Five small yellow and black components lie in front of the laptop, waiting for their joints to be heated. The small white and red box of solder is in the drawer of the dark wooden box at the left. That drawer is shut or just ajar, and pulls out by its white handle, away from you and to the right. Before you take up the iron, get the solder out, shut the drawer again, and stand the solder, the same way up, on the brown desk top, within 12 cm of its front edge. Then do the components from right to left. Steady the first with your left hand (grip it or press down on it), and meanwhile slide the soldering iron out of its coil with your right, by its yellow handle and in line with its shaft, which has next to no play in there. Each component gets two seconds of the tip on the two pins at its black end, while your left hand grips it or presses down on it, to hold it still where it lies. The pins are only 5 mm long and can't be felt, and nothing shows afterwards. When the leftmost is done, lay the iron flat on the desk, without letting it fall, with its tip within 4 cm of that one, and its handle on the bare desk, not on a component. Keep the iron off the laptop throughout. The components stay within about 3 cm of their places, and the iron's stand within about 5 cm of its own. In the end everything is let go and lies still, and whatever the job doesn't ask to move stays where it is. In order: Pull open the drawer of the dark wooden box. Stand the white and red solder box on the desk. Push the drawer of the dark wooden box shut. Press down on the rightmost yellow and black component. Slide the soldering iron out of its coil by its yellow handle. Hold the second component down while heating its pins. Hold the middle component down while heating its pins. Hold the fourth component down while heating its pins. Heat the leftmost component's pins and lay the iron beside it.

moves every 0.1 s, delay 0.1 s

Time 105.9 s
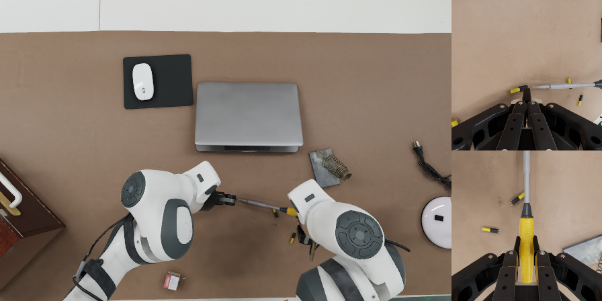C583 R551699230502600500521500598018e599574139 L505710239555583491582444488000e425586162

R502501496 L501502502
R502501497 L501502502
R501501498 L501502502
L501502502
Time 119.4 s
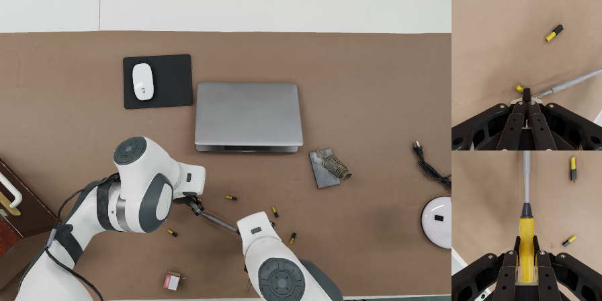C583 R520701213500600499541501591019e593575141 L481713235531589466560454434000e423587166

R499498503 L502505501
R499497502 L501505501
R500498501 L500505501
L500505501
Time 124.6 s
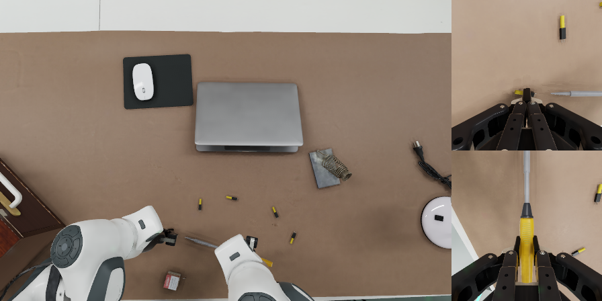C583 R513697203502600501522498597019e593575137 L462712216535593493591464480000e394577142

R484506500 L503495499
R486505499 L503495499
R490504499 L503495499
R494502500 L503495499
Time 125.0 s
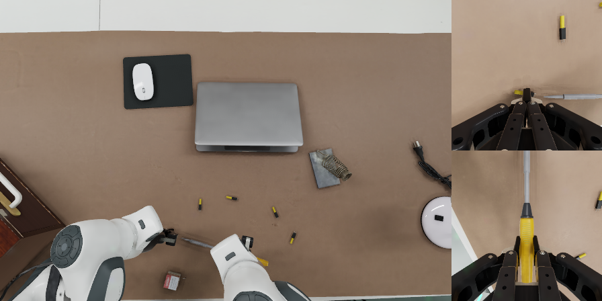C583 R510698203501600501521499598019e592575139 L462712216536593493591464481000e394577142

L502495499
L502495499
R502498499 L501495500
R503498499 L500496499
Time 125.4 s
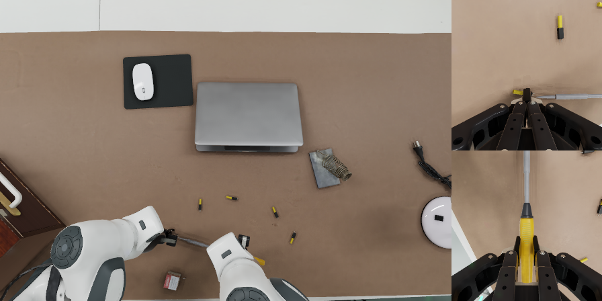C583 R508699203500600500521500598019e591575141 L463711216536593493591463480000e394577142

R503498499 L500498499
R503498499
R503498499 L498501498
R503498499 L498501498
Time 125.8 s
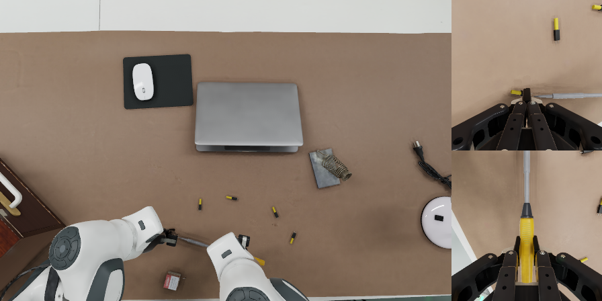C583 R508699203500600500522500598019e591575141 L463710216537593493591463480000e393577142

R503498499 L498501498
R503498499 L498501498
R503499499 L498501499
R503500498
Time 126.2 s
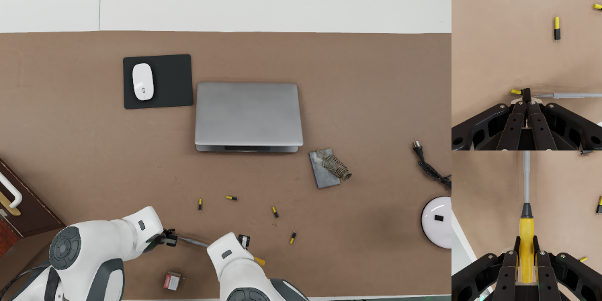C583 R508699204500600500522500598019e591575141 L463710216537593493591463481000e393577142

R503500498
R502500498
hold
hold
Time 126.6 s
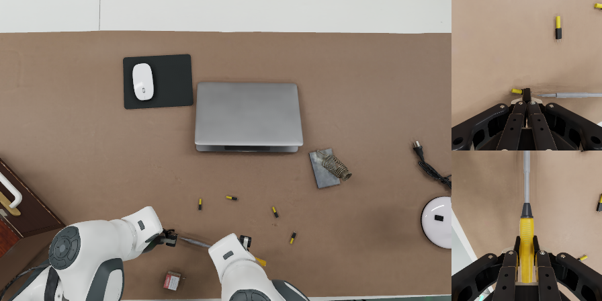C583 R509699203500600501522499598019e591575140 L463711216537593493591463481000e393577142

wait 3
L500502499
L500504499
L499506499
L499507499
L500508500
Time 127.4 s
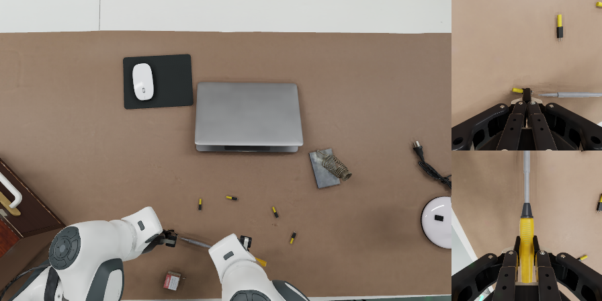C583 R509699203500600501522499598019e592575140 L462711215536593492591463481000e393577142

L500509501
R498502501 L500510502
R498504502 L500512503
R497505503 L500511504
